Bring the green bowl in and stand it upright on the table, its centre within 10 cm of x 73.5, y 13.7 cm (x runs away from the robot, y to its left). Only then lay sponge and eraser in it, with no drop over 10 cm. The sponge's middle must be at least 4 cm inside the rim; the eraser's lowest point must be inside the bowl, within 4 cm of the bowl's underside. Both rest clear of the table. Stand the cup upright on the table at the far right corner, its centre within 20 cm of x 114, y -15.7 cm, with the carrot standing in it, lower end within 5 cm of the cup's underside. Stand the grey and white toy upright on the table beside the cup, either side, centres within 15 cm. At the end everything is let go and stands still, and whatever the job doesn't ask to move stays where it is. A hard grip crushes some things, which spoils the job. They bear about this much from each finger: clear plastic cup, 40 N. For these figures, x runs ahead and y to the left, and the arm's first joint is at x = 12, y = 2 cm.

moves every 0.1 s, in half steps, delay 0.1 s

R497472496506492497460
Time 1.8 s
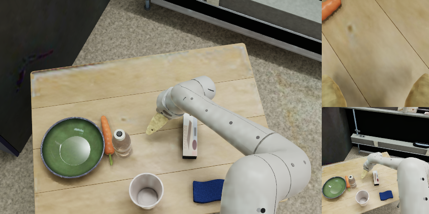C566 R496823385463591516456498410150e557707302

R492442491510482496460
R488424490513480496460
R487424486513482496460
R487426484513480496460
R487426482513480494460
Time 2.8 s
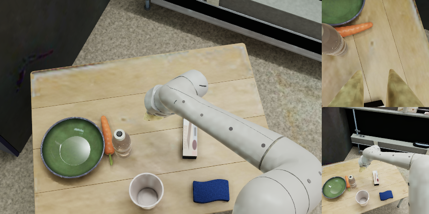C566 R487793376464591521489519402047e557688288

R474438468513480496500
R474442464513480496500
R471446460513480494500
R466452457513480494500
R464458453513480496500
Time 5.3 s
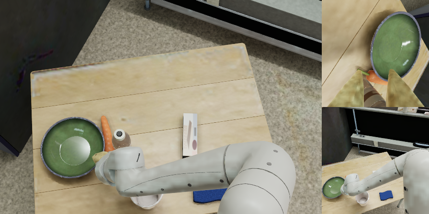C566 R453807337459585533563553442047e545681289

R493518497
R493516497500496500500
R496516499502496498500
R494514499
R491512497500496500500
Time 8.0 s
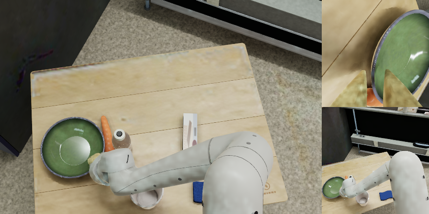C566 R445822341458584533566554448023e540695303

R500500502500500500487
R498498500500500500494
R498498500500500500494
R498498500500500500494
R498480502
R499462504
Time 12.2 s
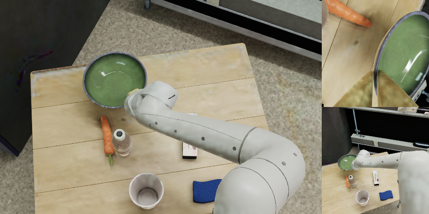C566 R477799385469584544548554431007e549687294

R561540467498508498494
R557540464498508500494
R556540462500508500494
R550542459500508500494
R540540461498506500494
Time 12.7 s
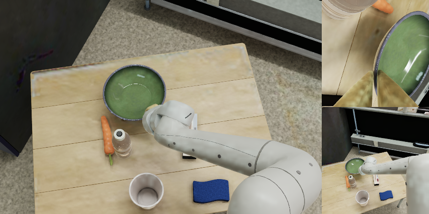C566 R491809377473584547543554428007e555687289

R528530471
R520528476498504500494
R517528479
R515528479498504500494
R513524484
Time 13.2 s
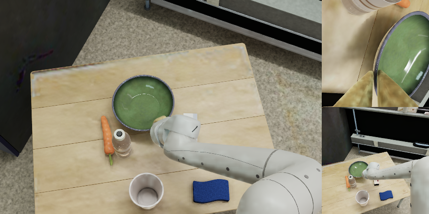C566 R496815371475585547541553426007e559689288

R508516488
R505516493
R501516496
R501520496
R504518497
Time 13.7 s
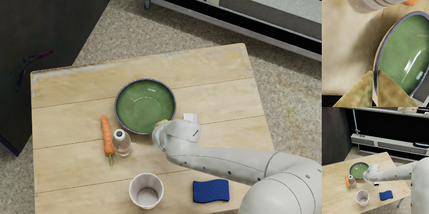C566 R497818369475585547540553425007e560691288

R504518497
R504516497
R502510498
R502506498
R502504498
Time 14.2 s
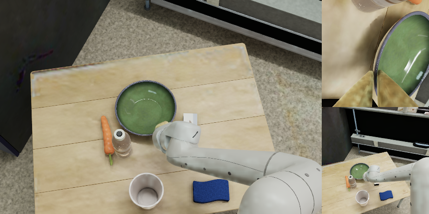C566 R498821369475585547540553425007e561693289

R502504498
R502504498
R502504498
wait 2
R500502498500502500535
R500502498500502500535
R502504498500500500526
R504504497500500498507
R502504498
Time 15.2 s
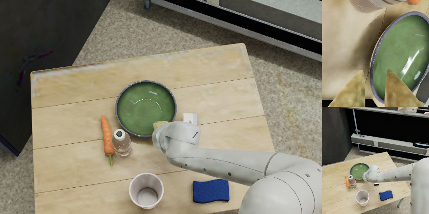C566 R497821369475584547539554425041e561693289

hold
hold
hold
hold
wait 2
R508474487500500500540
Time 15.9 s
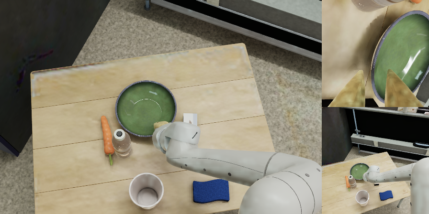C566 R498821369476585547539553425041e561692288

R514450473500500500540
R526442471496504499540
R531448470491508497533
R539458465489512496520
R546464458489514496507
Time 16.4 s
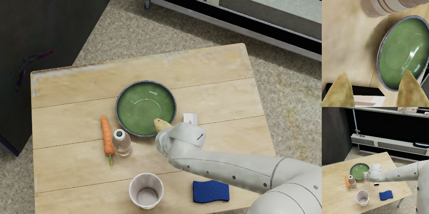C566 R502813361478588543538548421103e561684281

R551472453487512496500
R553476453487512494500
R553480455487514494500
R553482453487512496500
R553486453485512496500
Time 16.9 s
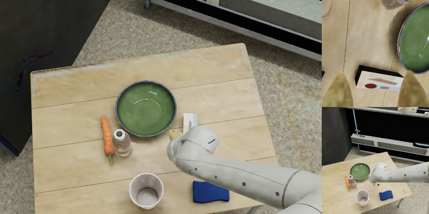C566 R513808348486594532530535411107e563676271

R555488452485514494500
R555492452487514496500
R554496450487514496500
R556502450485514494500
R554504450485512494500
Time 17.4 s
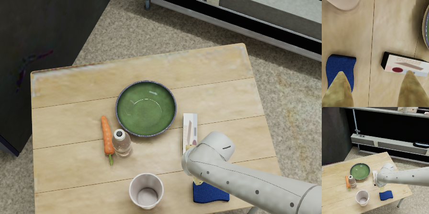C566 R525807335493598520521521405107e565673263

R553512453485512496500
R549518455487512496500
R531514470491508497500
R522516476491508497500
R523522478491508497500
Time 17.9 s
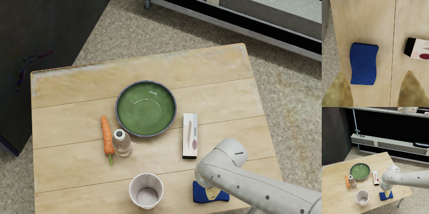C566 R536811325497600510514510401107e567673260

R521524478492506499500
R515520483494506499500
R510512490496504499500
R507510493496502499500
R505512495496502501500
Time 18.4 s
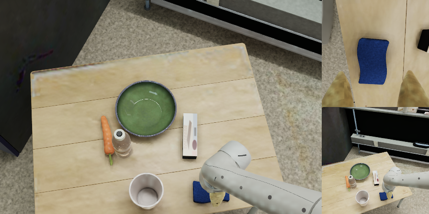C566 R539815320499600504509504401107e568675261

R504514497496504501500
R504514497
R502512498498502498500
R504512497498502498500
R502510498
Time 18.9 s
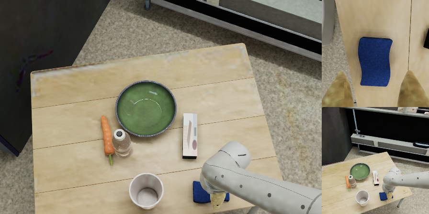C566 R540818320500600501507501400107e569676264

R502504500
hold
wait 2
R502514500
R500526500
R498528498
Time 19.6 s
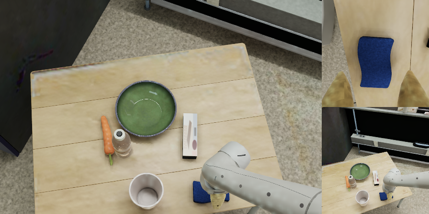C566 R541821320500600501507501400107e569678265

R498522498
R500518500
R500516500
R500516500
R498514500
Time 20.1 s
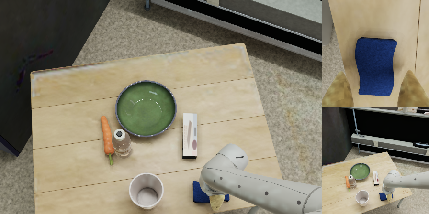C566 R541825319500600501507501400107e569680268

R498514498
R500510498
R500506500
hold
hold
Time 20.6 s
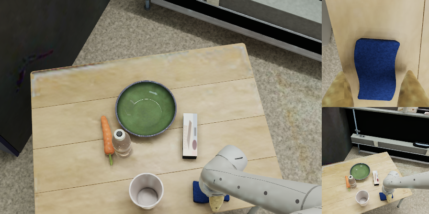C566 R541828319500600501507501400107e570682270

hold
hold
R500500500500502500460
R500500500500502500460
R500500500500500500460
R500500500500500500460
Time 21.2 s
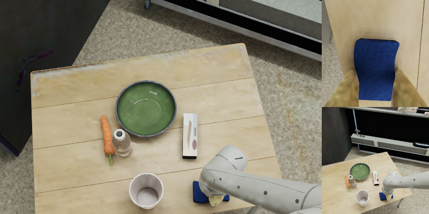C566 R540828319500600501506501400071e570682270

R500500500500500500460
R500500500500500500460
R500500500500500500460
R500500500500500500460
hold
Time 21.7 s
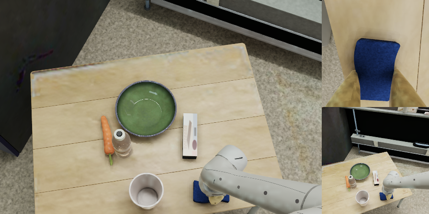C566 R540828319500600501506501400064e570682270

R500480502500496500490
R501462504500492502490
R500448522503484504490
R502446536505476503490
R500466524502486502490
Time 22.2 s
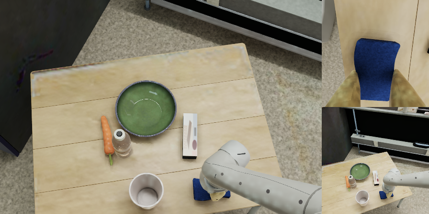C566 R540821322498600501517501402064e569679267

R501488508
hold
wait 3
R496480525503484504490
R490460550503468506490
R486460561505468505490
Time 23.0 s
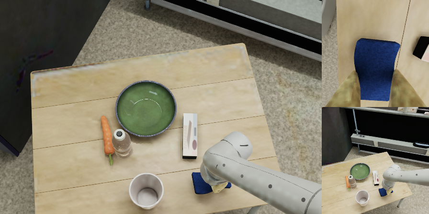C566 R540816327496600502530503405064e569679266

R482466562505468505490
R475474559503468506490
R473478559503470506490
R469482558503468506490
R467484558503468506490
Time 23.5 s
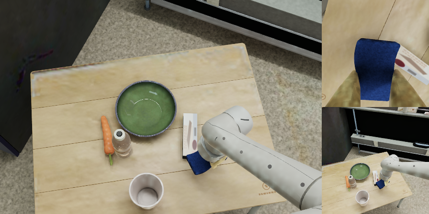C566 R535807343491599504557509418064e568681271

R461488559501468506490
R459490558501468506490
R454494554503468506490
R454498552503468506490
R450500551503466506490
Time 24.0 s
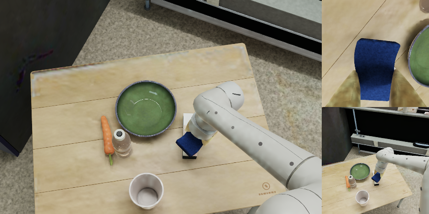C566 R526803358485599503578514439063e565687280

R446504550501466506490
R443506548501468506490
R441510546503468506490
R438512543503468506490
R438514539501466504490
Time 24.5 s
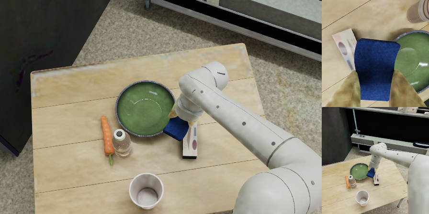C566 R513803371480598501592520466063e559694292

R435516535501466504490
R431520534503468506490
R430522530503468506490
R432524528501466506490
R431528524501466506490
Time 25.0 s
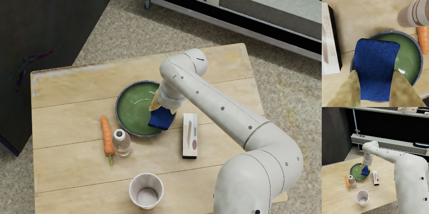C566 R498805380476597497597524496063e550702303

R430532520503466504490
R433534513503468504490
R441532510501472504490
R459526507500480502490
R468526503500484502490
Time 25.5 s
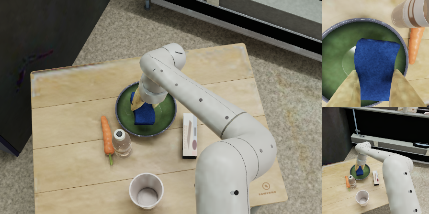C566 R484812385473596492593528523063e541710312

R476526502500484502490
R480526499500486502490
R484520501500492500490
R490518500
R496516501500496500490
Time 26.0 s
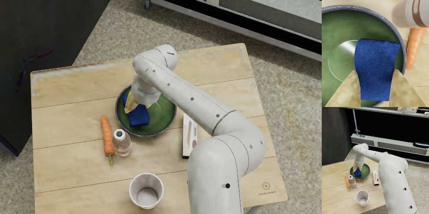C566 R479816385473596490590529533063e537714315

R498518500
R498518500
R498516500502498500490
R498516500
R500512498
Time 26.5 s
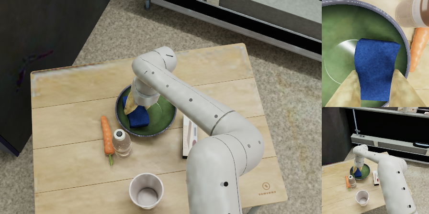C566 R478820386473596490589529535063e537716316

R500506498
hold
hold
R498502500500500500524
R500502500500500500524
